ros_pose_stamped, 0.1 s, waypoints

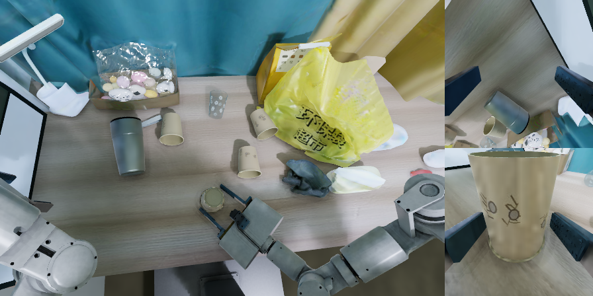R 375 28 24, 69 64 -33, 68 -73 0, 79. L 412 429 178, 2 1 -100, 64 77 2, 94. Camera 312 75 704, 30 -12 -94, -10 -99 10
right_pose: {position: {x: 0.3753, y: 0.0275, z: 0.0235}, orientation: {x: -0.759, y: -0.301, z: -0.537, w: 0.212}}
right_gripper: {position: 0.0794}
left_pose: {position: {x: 0.4118, y: 0.4290, z: 0.1783}, orientation: {x: 0.341, y: 0.940, z: 0.007, w: 0.011}}
left_gripper: {position: 0.0940}

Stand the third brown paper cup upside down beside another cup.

right_pose: {position: {x: 0.3755, y: 0.0295, z: 0.0295}, orientation: {x: -0.768, y: -0.305, z: -0.524, w: 0.206}}
right_gripper: {position: 0.0782}
left_pose: {position: {x: 0.4116, y: 0.4270, z: 0.1803}, orientation: {x: 0.341, y: 0.940, z: 0.007, w: 0.011}}
